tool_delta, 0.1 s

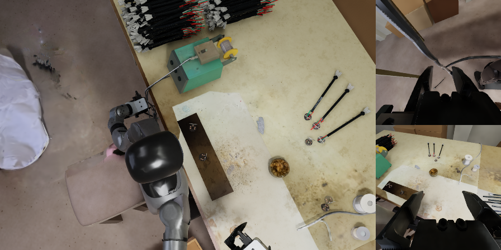R 184 894 -42, 57 59 57, 70 2 -72, 81. L -181 1310 503, 62 63 47, 33 34 -88, 36. Camera 1153, 0 96 29, 100 0 0

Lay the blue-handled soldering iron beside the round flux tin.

R500500500 L506498508499500501499
